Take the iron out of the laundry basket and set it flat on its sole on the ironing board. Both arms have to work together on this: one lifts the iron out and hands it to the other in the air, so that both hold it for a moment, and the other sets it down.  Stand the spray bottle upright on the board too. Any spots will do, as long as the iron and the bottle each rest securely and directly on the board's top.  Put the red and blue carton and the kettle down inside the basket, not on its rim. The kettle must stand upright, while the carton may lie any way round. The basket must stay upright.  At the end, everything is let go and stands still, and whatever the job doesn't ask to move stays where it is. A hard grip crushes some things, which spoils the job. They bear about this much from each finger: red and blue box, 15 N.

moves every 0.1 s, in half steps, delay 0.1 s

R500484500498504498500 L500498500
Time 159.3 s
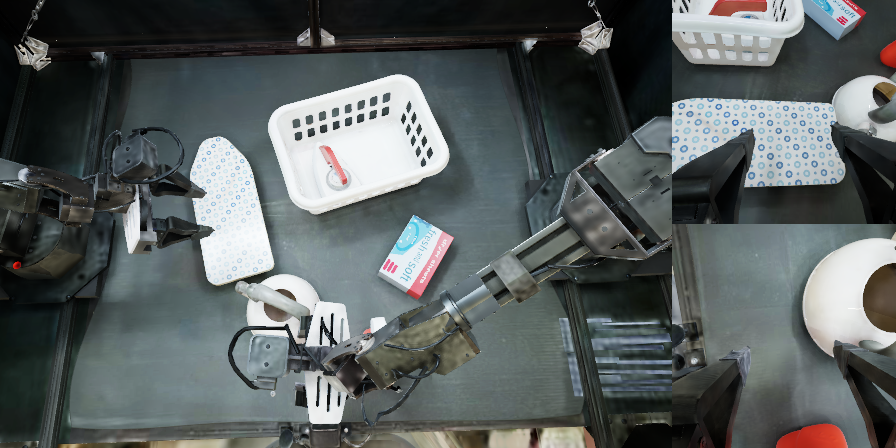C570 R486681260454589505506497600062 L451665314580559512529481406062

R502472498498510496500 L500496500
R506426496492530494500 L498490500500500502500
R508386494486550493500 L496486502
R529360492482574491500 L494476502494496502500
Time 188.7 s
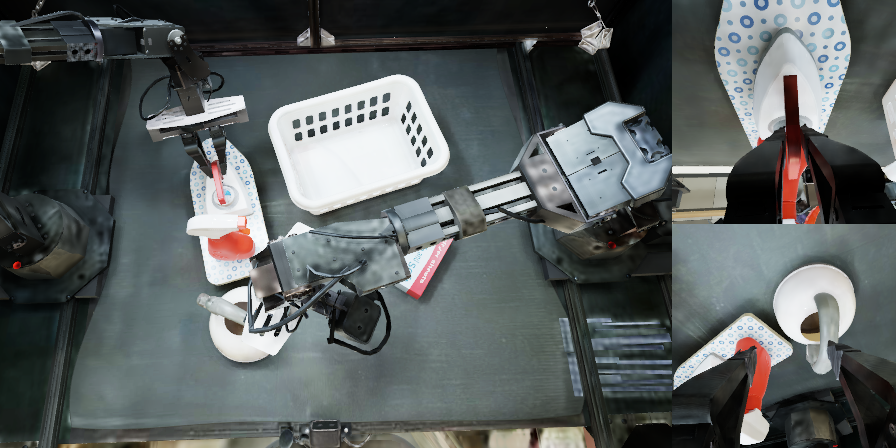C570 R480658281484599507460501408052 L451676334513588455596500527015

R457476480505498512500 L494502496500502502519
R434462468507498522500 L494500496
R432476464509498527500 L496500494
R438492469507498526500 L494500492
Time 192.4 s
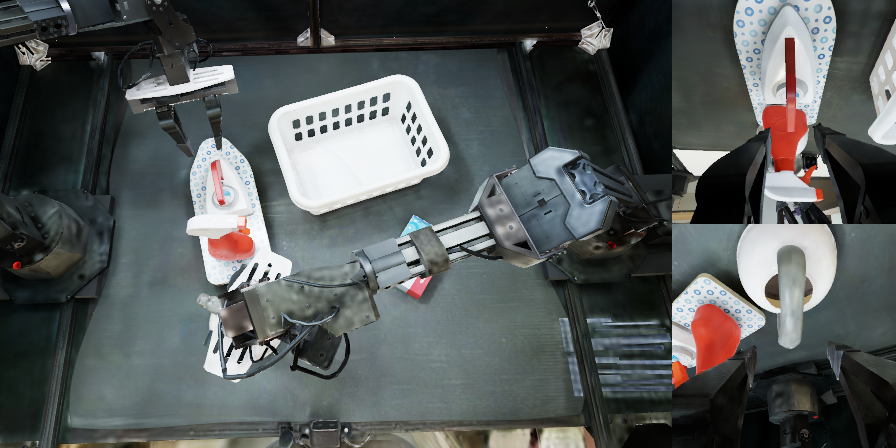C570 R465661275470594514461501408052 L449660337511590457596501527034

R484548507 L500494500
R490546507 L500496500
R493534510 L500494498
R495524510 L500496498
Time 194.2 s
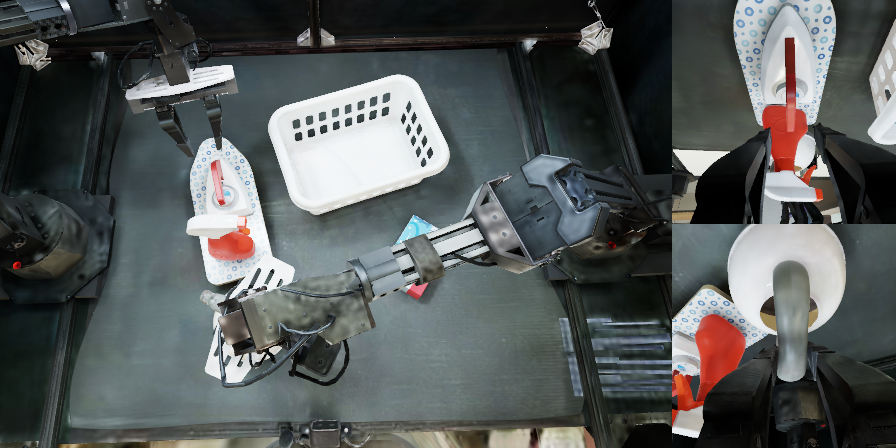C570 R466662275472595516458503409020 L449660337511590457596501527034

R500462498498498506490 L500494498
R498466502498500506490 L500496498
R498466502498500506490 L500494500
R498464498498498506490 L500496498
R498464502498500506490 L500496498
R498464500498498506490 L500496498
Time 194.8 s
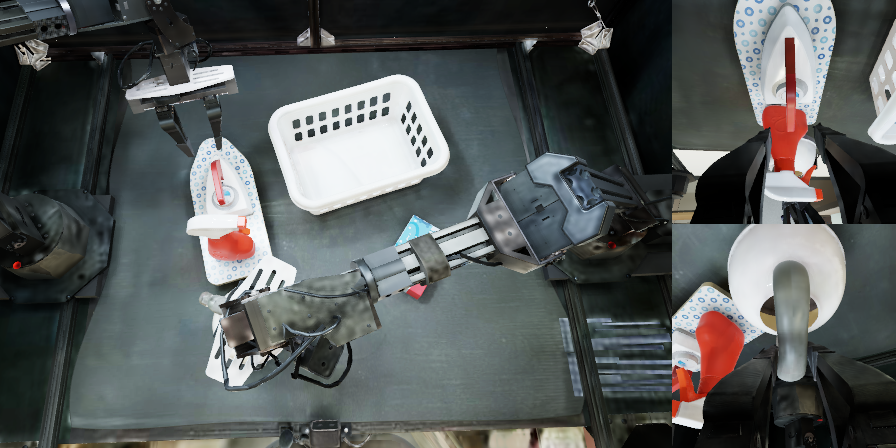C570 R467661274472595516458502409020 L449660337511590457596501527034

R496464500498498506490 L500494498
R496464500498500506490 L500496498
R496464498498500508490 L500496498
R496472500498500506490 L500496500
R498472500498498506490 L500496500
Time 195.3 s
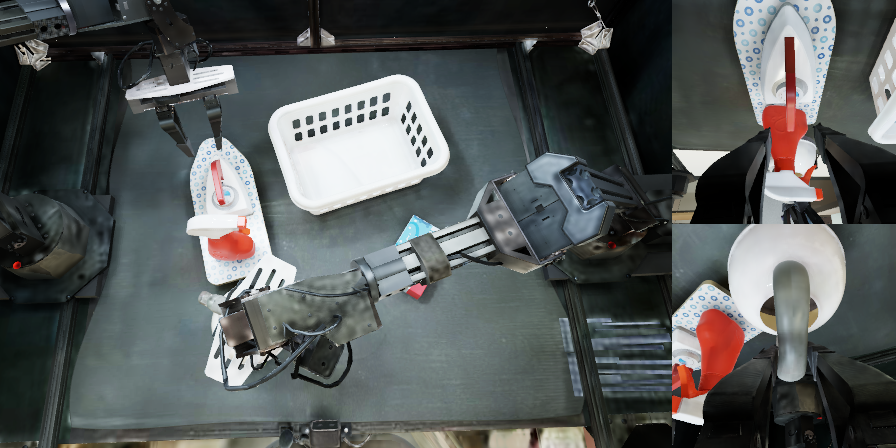C570 R467660274471595515458502409020 L449660337511590457596501527034

R498474500 L500496500
R498472500
R500474502 L500496500
R500474500 L500496500
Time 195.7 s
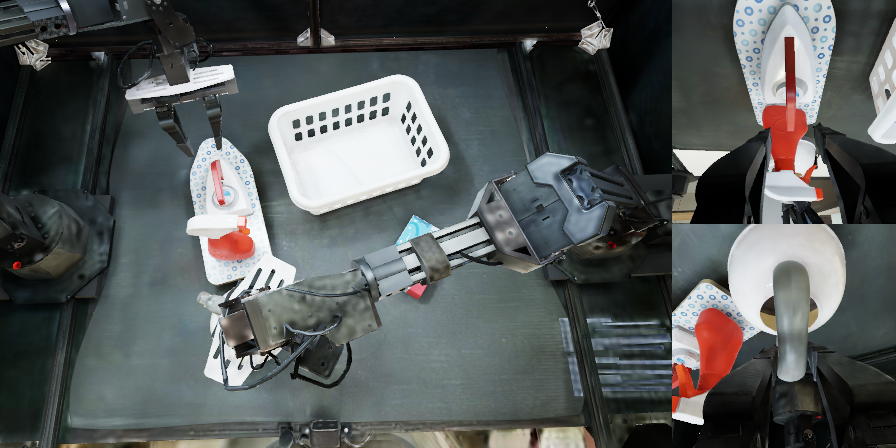C570 R467659274471594515458502409020 L449660337511590458596501527034

R500474502
R500472502
R500472502
R500472502
R500456498498500508490
R500440494495500512490
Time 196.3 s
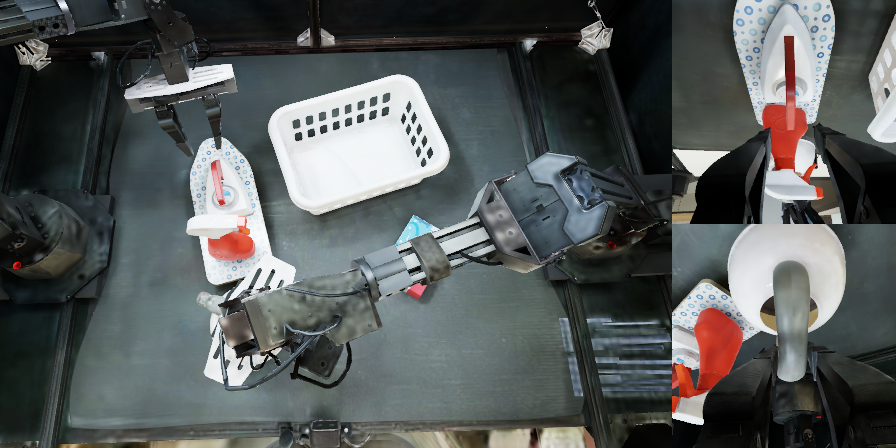C570 R466659274471594515458502409020 L449660337512590458596500527034

R503396480493498522490
R506360470490500532490
R515332477484506535490
R523322489480514535490
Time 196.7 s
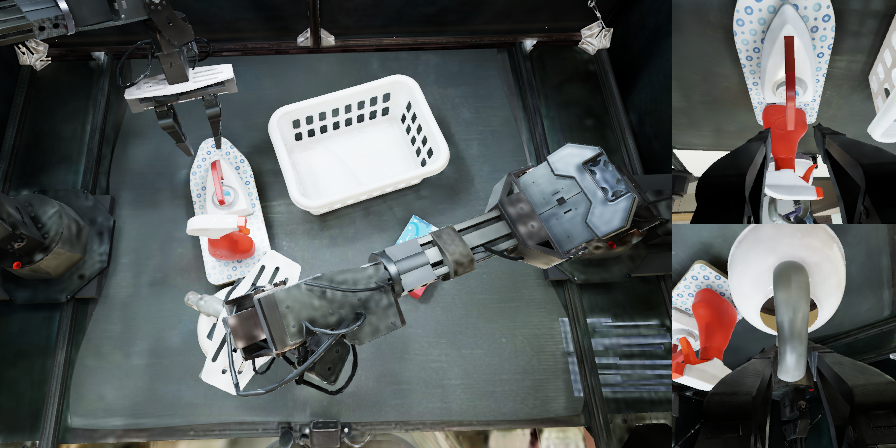C570 R467643270459591511457492410020 L449660337512590458596500527034

R538336534477532527490
R550356569475548517490
R560388609476564503490
R566416640476574493490
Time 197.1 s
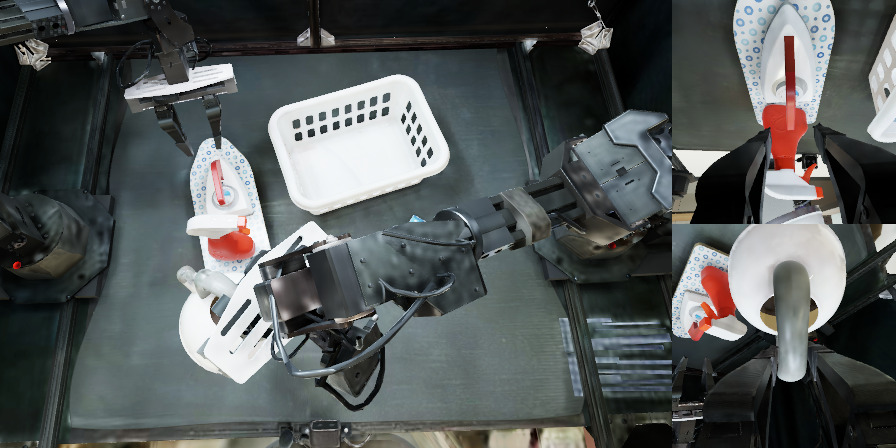C570 R476621277454588511437476426020 L449660337512590458596500527034

R567436658481582489490
R569448662485586487490
R569468658489586485490
R567482658493586484490
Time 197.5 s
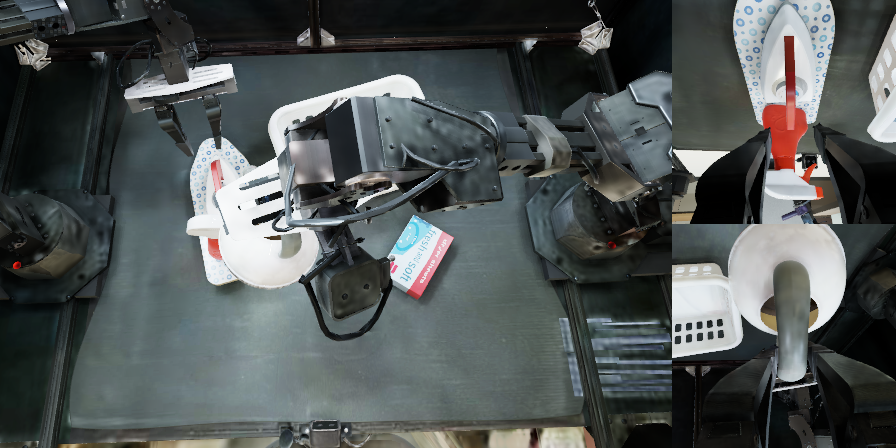C570 R487615304472593522407479471020 L449660337512590458596500527034

R563500660499584480490
R559514659503582478490
R546546649505570474490
R535572638506562470490
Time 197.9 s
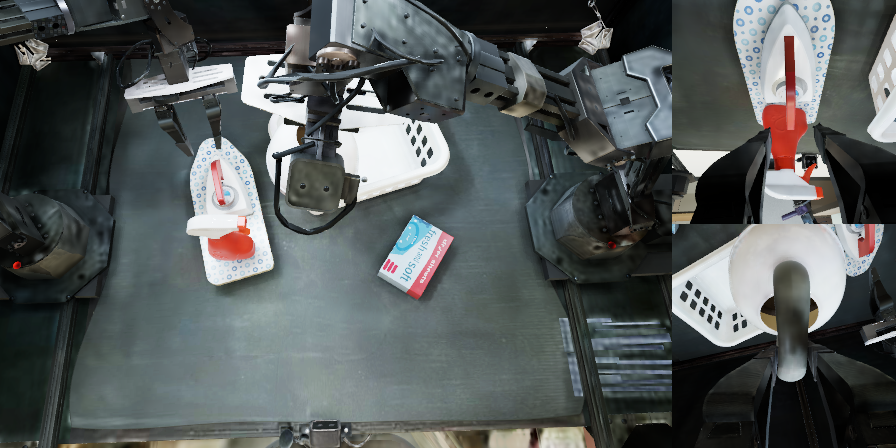C570 R496616327494595530402490514020 L449660337512590458596500527034

R528586604505540478490
R526590576503522486490
R521604547500508496490
R520614533
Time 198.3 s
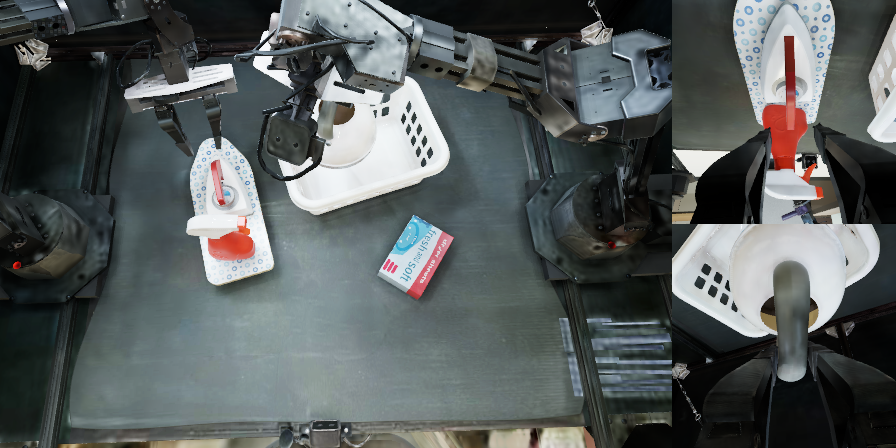C570 R501635345515594532407502537020 L449660337512590458596500527034

R513618523
R511618517
R508600508
R504584506
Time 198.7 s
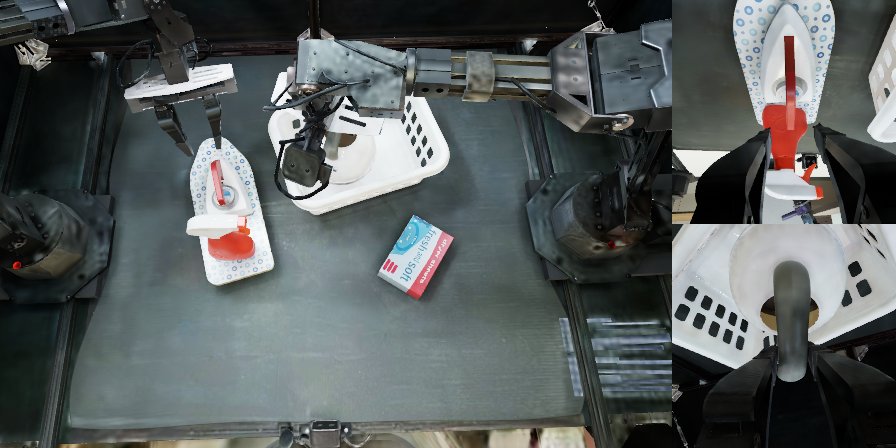C570 R502657347514594532407501537020 L449660337512590458596500527034

R504564506
R504556506
R504548508
R504542508
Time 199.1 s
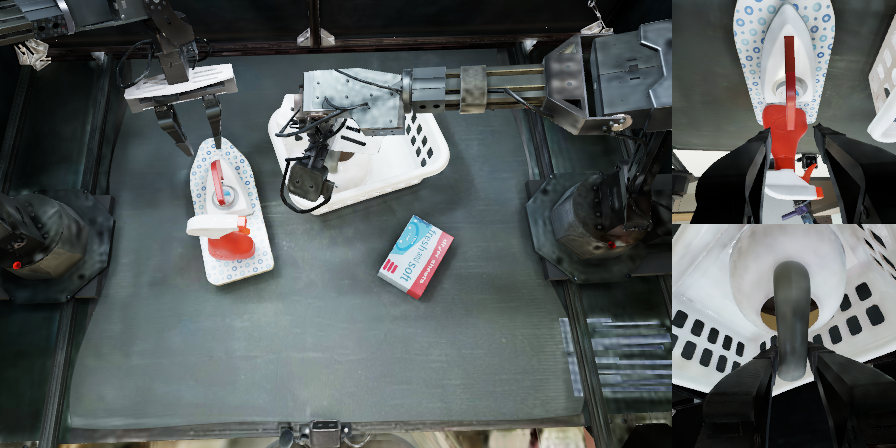C570 R502666347512594532407500536020 L449660337512590458596500527034

R504530508
R506524506
R506516508
R504510508
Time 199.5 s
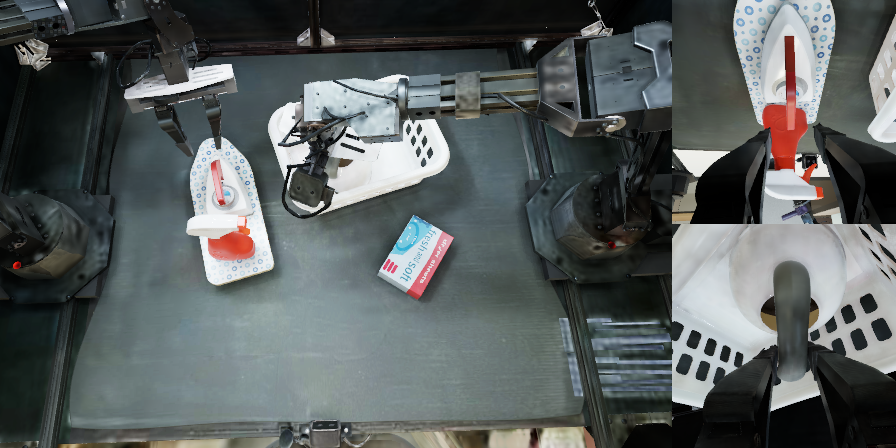C570 R502669347512594532407500536020 L449660337512590458596500527034

R504510508
R506510506
R506510506
R506510508
R506510508
R506508508
R506510506
R506510506
R506510506
R504510506
R506510506
R506510506500502496522
R506510508500502498522
R506508506500502498517
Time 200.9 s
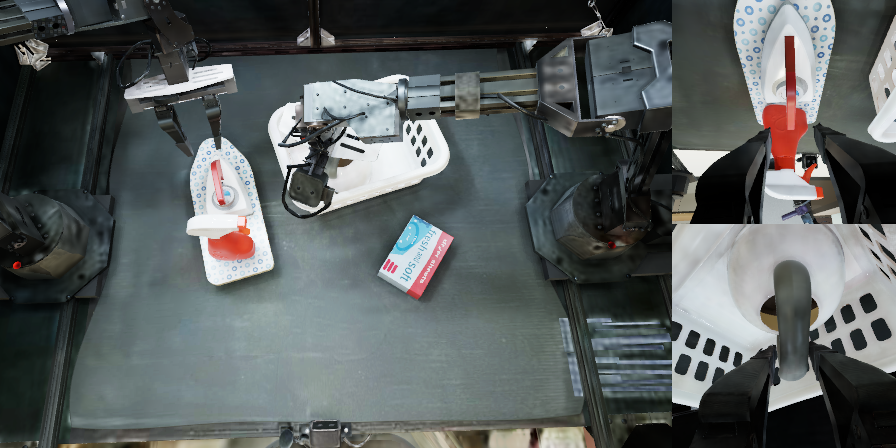C570 R502670347512594532407500536031 L449660337511590458596500527034

R504508504
R504506506
R504506506
R504506506
R504490504
R502476500
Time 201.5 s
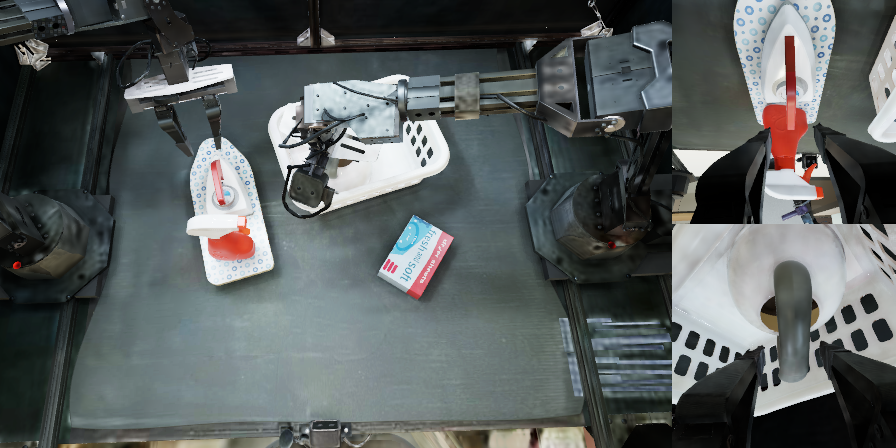C570 R502670347512594532407500537040 L449660337511590458596500527034

R500440494
R497410488
R526394471500504508509
R554390459499506514509
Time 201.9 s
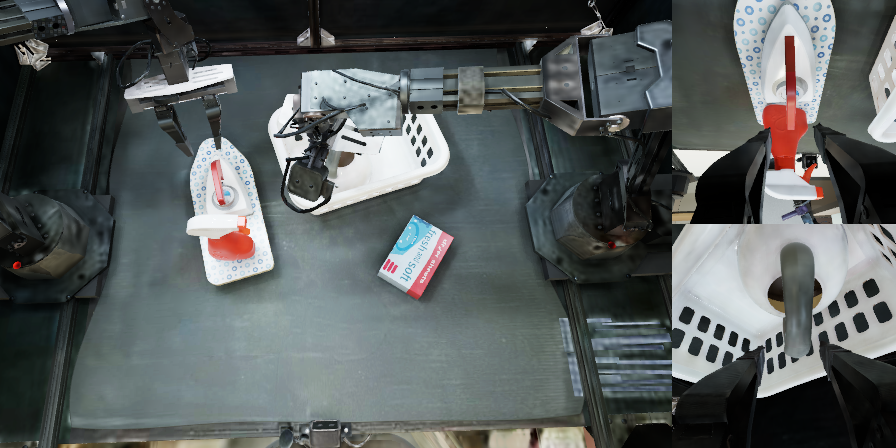C570 R505659346515594532408501539044 L449660337511590458596500527034

R589406447501508518505
R615426440501508516500
R630460439499508516500
R636488437499510516500
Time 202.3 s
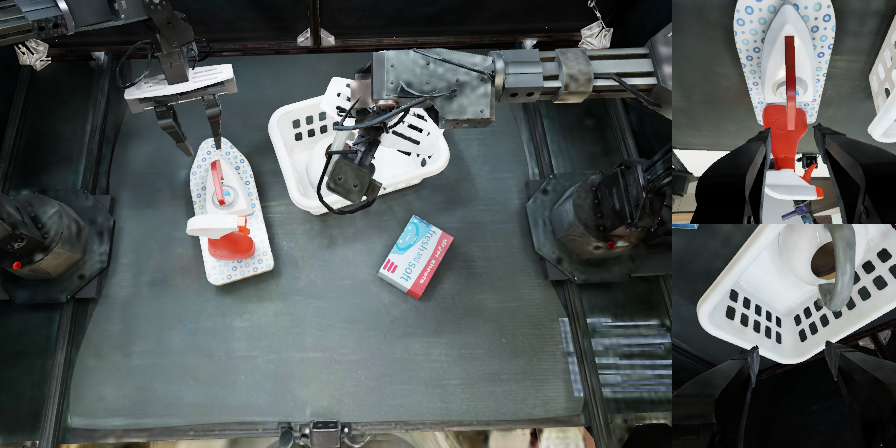C570 R523645336506594532411490544049 L449660337511590458596500527034

R623528445499510516500
R613560450499508512500
R586600463499506510500
R568626472499506510500
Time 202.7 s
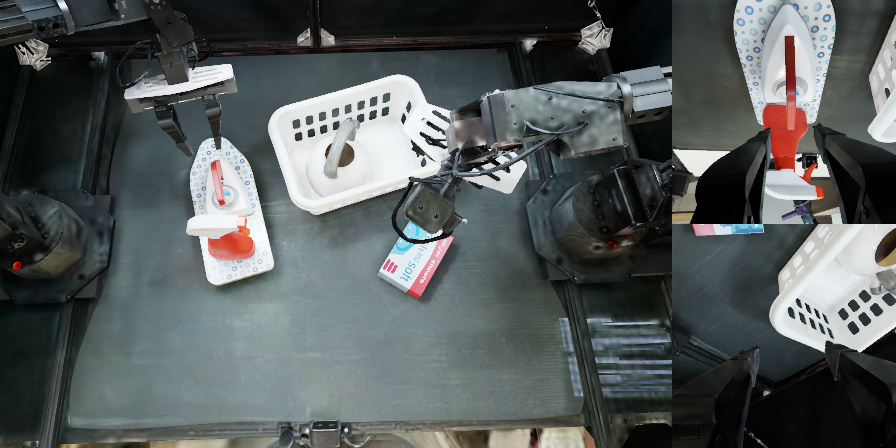C570 R543652327498595532416481550049 L449660337511590458596500527034

R543636482500504506500
R525636489502502504500
R512606497
R508578498
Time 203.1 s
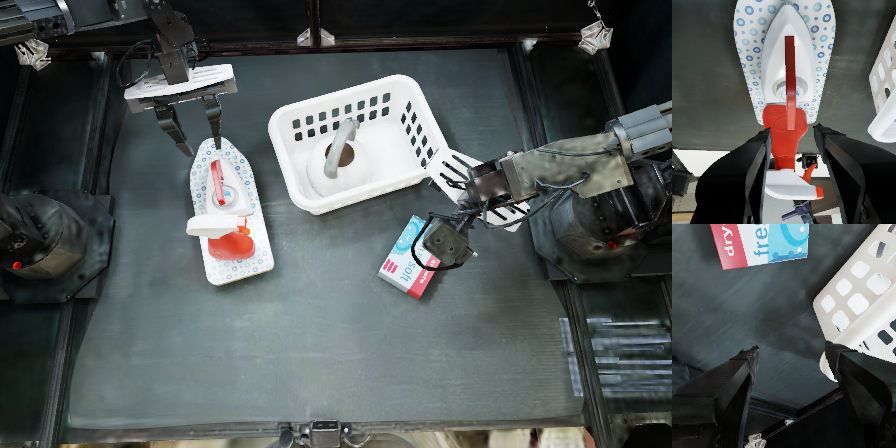C570 R548671324494594532418477553049 L449660337511590458596500527034

R506544500
R506524500
R504514500
R504512500
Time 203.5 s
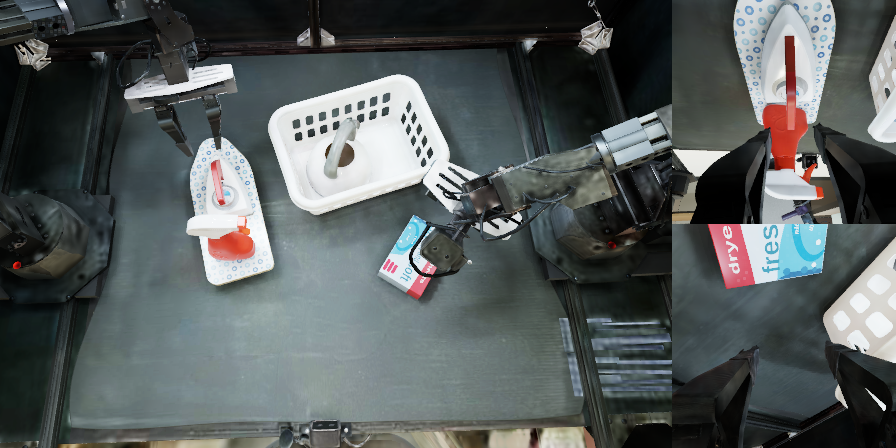C570 R548678324493594532418476553049 L449660337511590458596500527034

R506512500
R506510500
R506510500
R504510500
R504510500
R506510498
R504510500
R504510500
R506510500
R506516500
R502522498
R500538496
R500550494
R498556492
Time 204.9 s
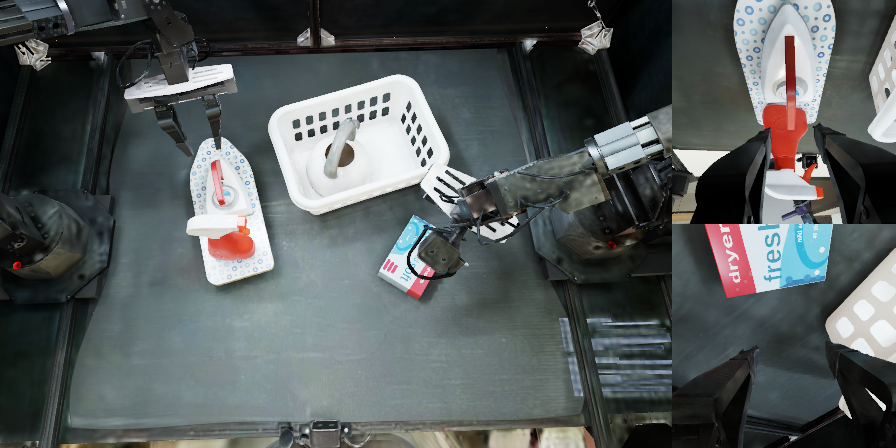C570 R547682324493594532419476553049 L449660337511590458596500527034

R498558492
R500554492
R497548488
R495536484
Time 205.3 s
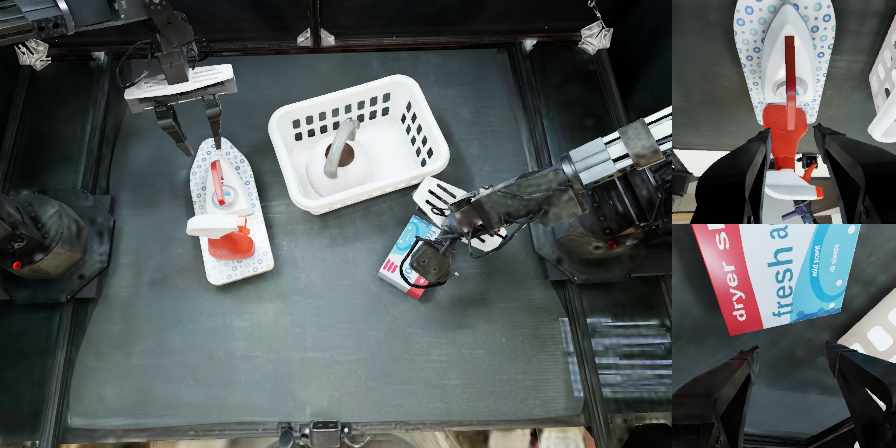C570 R546689322493594532419476553049 L449660337511590458596500527034

R493524480
R488514471500502498500
R480508463500508498500
R475506453500510498500
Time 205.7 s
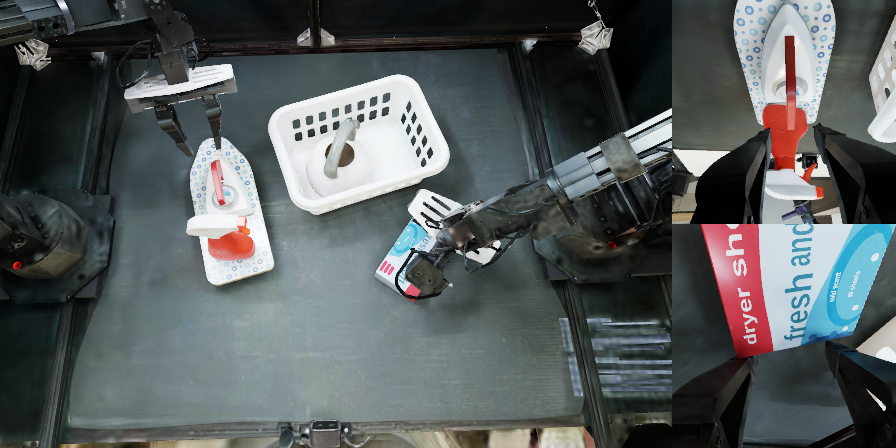C570 R544692318495594533419477554049 L449660337511590458596500527034

R473506446500514498500
R469504442500514498500
R467504440500514498500
R465504440500516498500
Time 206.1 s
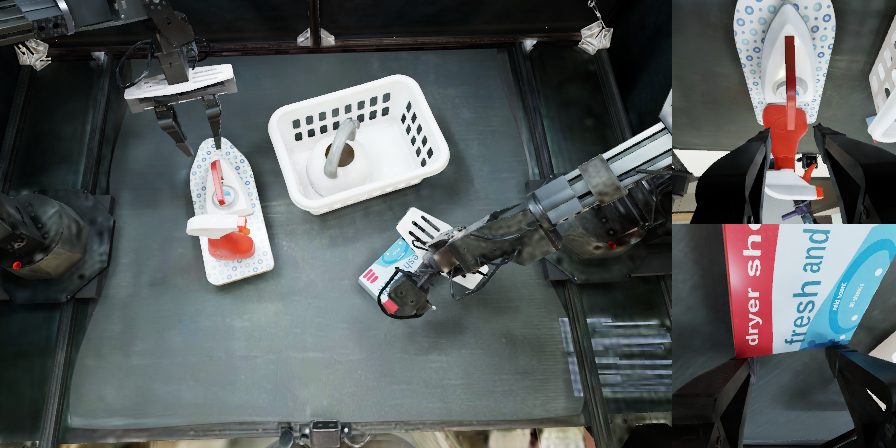C570 R539692308498594533424477561049 L449660337511590458596500527034

R463504440500516498500
R461504442500516498500
R461506442500516498500
R459504442500516498500
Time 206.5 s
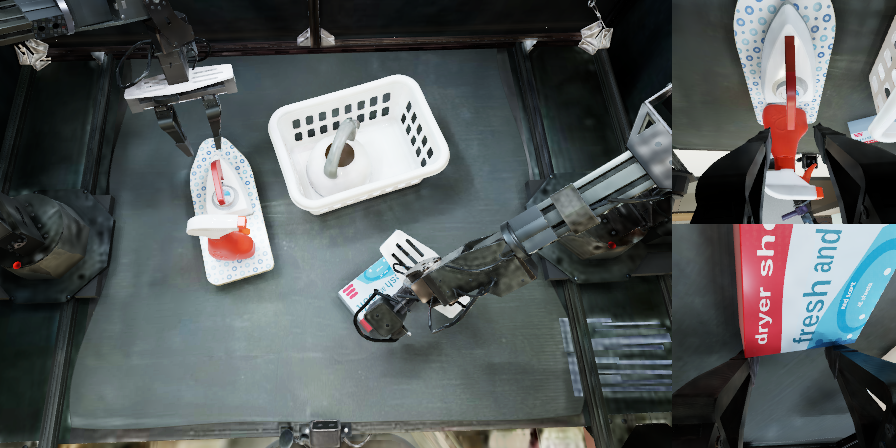C570 R533693298501594533431477568049 L449660337511590458596500527034

R457504442500514498500
R455504443500514500500
R455502443500516500500
R453502445498516500500
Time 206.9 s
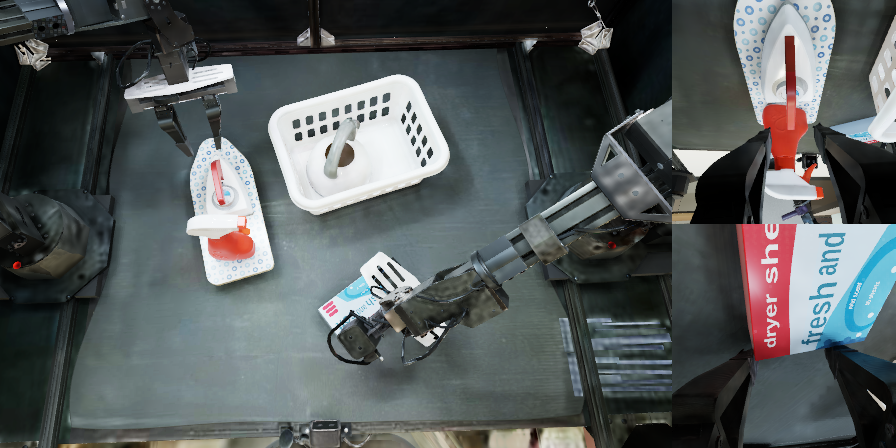C570 R526693290504594533436477574049 L449660337511590458596500527034

R451502445498516500500
R449502447500516500500
R449500447500516500500
R451500451500514500500
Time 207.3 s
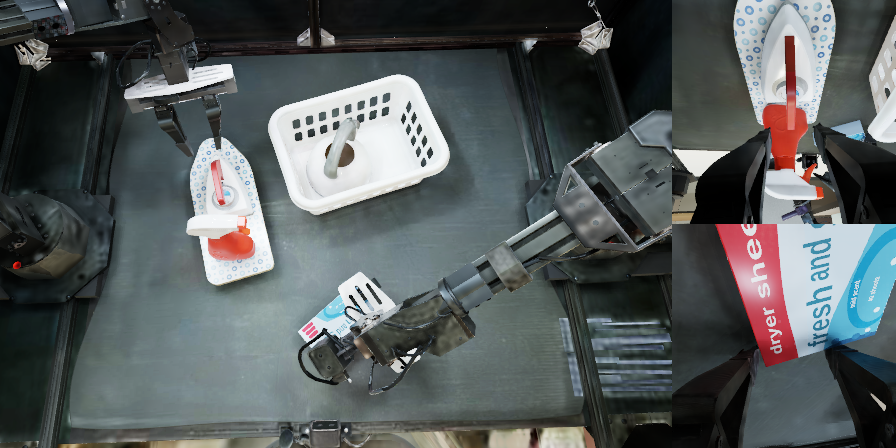C570 R517693281508594533445477580049 L449660337511590458596500527034

R452500455500514500500
R462498468498510500500
R473498475498506500500
R483498485
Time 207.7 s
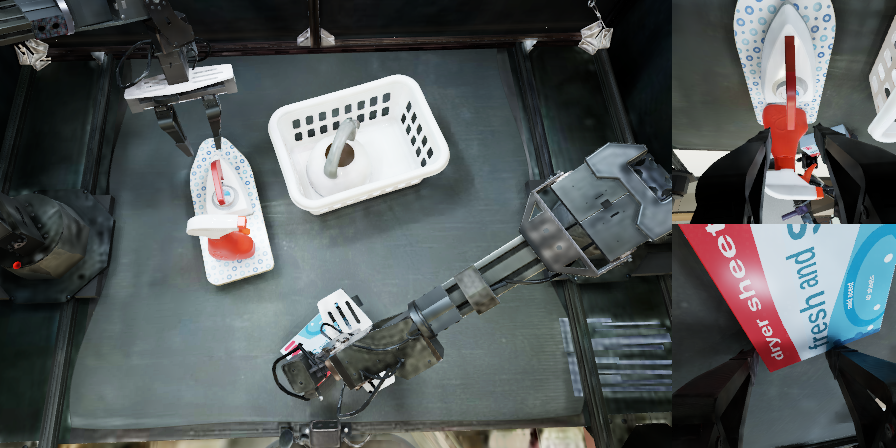C570 R511693275511594532450477584049 L449660337511590458596500527034

R490498491
R494498496
R494498494
R494498494
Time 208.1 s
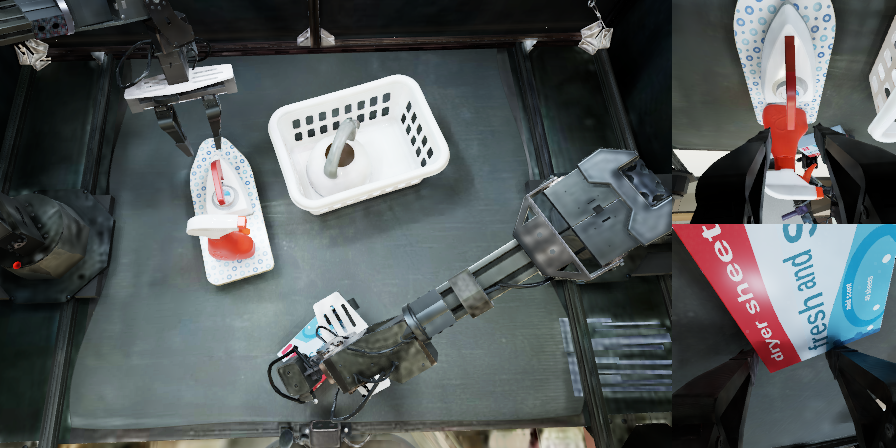C570 R510693275511594532451477584049 L449660337511590458596500527034

R496498496
R494498496
R494500494
R496498494
R496498494
R496498496
R494498496
R494498496
R496498496
R496498494
R500498498 L502482500500500498500
R504498500 L502466498502502496500
R508496502 L509422486511506489466
R512496505 L513386477517510481466
R512476505 L525372441527518473480
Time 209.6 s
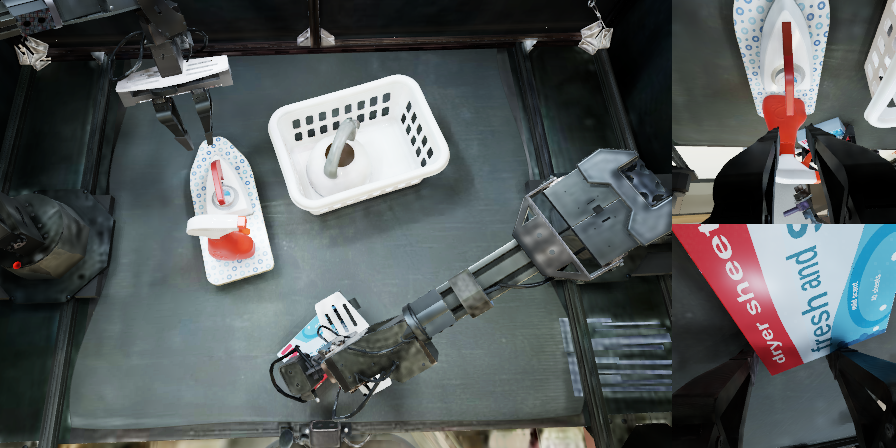C570 R511694275512594532450478584049 L450649335515591461597494524000

R512460505 L533376414534522468500
R512430509478498499460 L540404392538524466500
R513406513456496496460 L544430384538524466500
R497410526432494494465 L544458388538522468500
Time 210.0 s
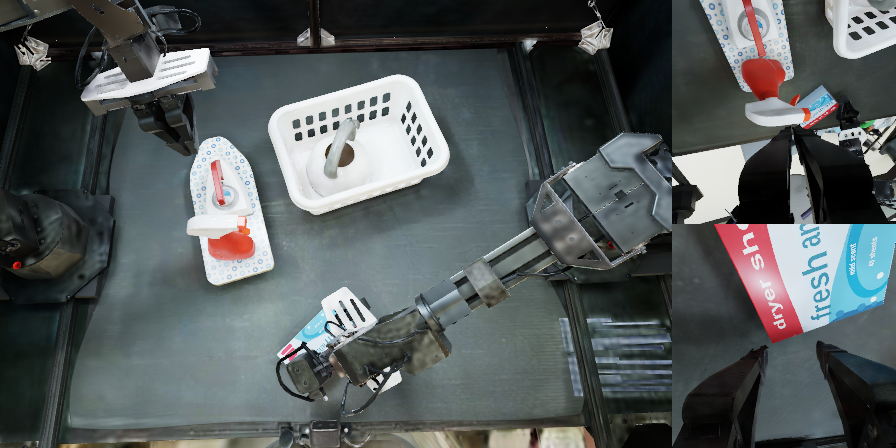C570 R514688275512596525448485584026 L454633320526593476596476510000

R482426535418496492484 L544478392538522472500
R468448536412496493500 L542500398537520474500
R464460532412496495500 L540514398537520476500
R465482524420496498500 L542528394541522476500
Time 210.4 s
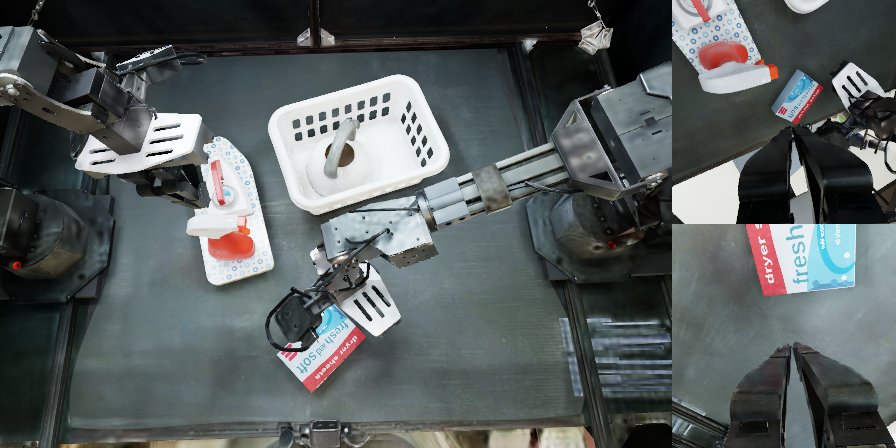C570 R511677281518596479443527577000 L462629300540591492591459492000

R469502516426498496500 L542538390545522476500
R482524505452500497500 L546562382549524477500
R488532501474502499500 L549576378553526477500
R496522496490500499500 L548598384555524479500
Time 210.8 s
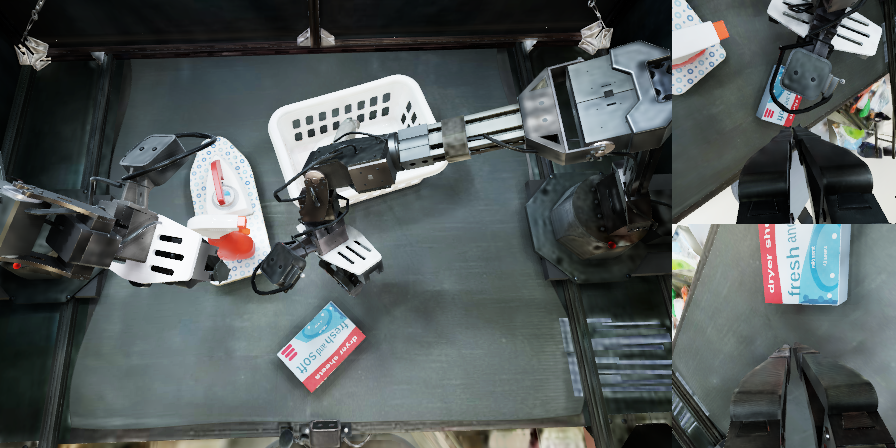C570 R507677284519582446442554561000 L469635279553584509582452470000

R502514496 L546612390555524479500
R500504498 L539630408555522481500
R502504498 L532642422551520485500
R502504498 L523644447543516488500
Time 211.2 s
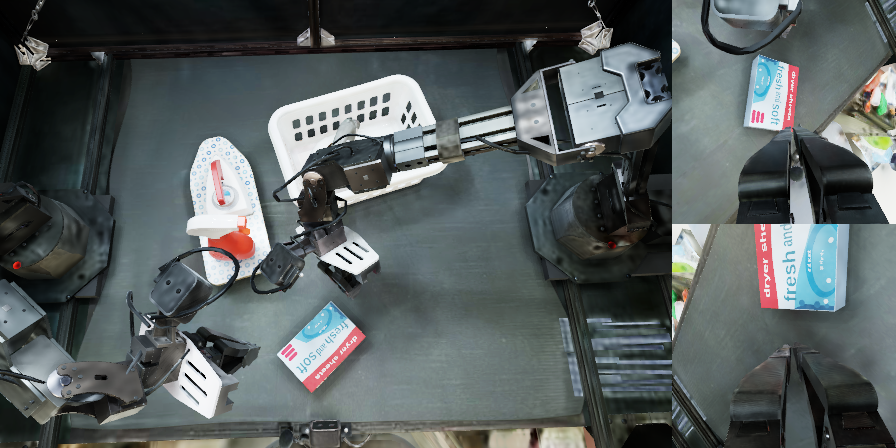C570 R506679284519581445442555560000 L475655260564572526572455447000

R500504498 L516642469539514490500
R500504498 L511608489526510493500
L504576496516508497500
L502540500508506500500
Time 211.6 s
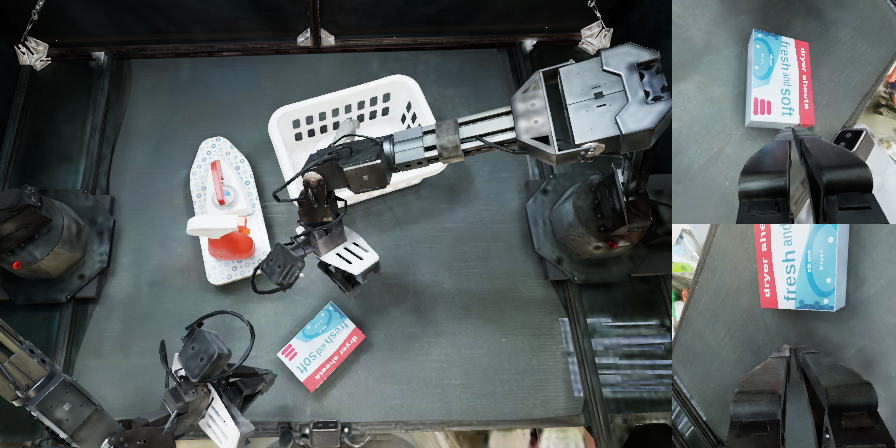C570 R506679284519581445442555560000 L478678254570563535566461436000

L500520502506504500500
L502508504
L502506504
L500506504
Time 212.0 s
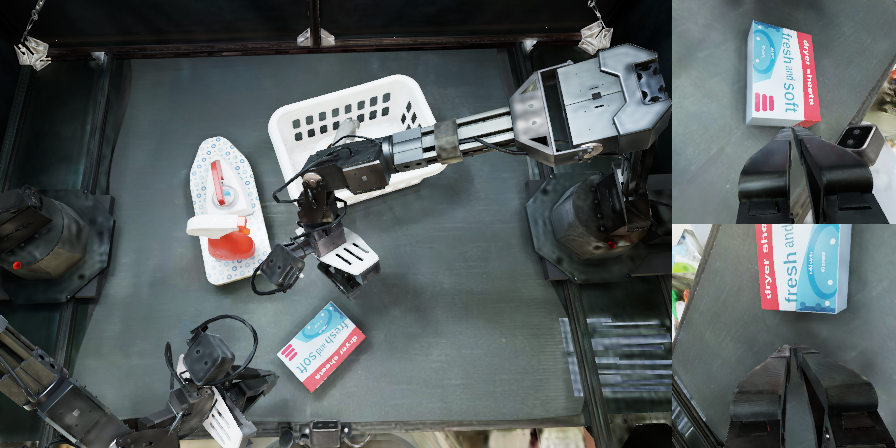C570 R506680283520580444442556559000 L478679254570563534566462435000

L500506504
L500506504
L500506504
L500504502
L500506504
L500506504
L500506504
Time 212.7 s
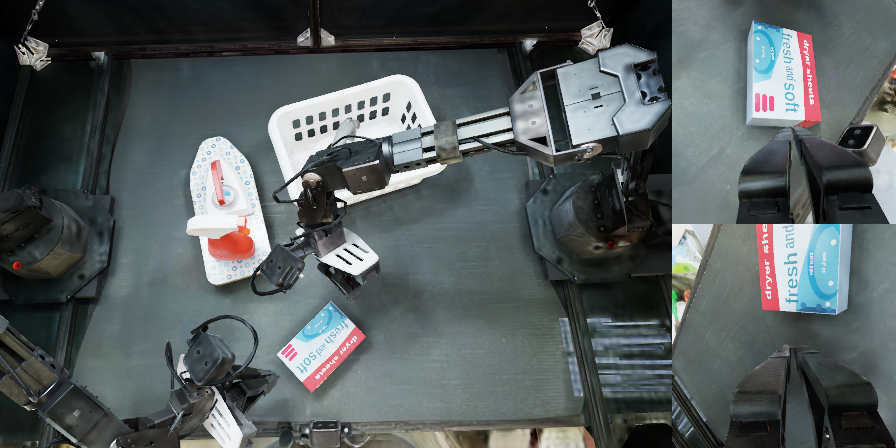C570 R506680283520580444442556559000 L478680254570563535566462435000

L500504502
L500504504
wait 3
R498510498 L502514502
R496522496 L504524502
